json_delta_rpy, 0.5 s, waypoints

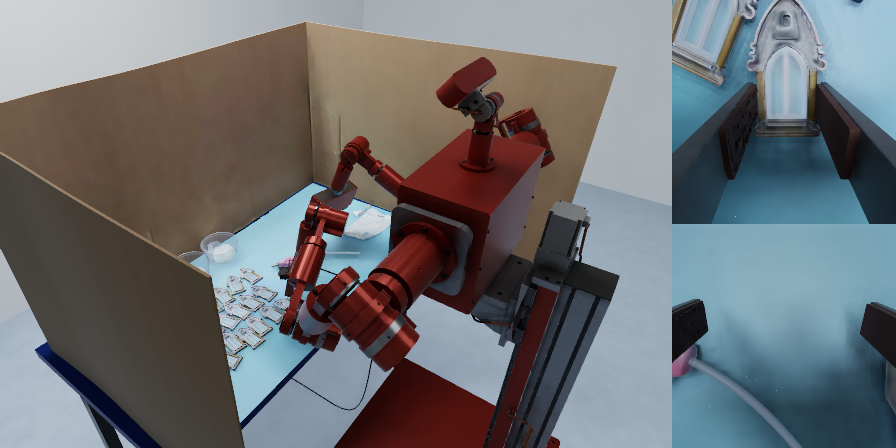R 520 -175 48, 33 5 -94, -11 -99 -9, 94. L 396 106 17, 17 9 -98, 48 -88 1, 34. Camera -256 804 924, 49 -67 -56, -81 -59 0

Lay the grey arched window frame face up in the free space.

{"right": {"position": {"x": 5.9, "y": 42.0, "z": 45.6}, "rotation": {"roll": 17.6, "pitch": -6.7, "yaw": 5.8}}, "left": {"position": {"x": 36.1, "y": -29.8, "z": 54.5}, "rotation": {"roll": -31.1, "pitch": 10.3, "yaw": 6.5}, "grip": 0.25}}
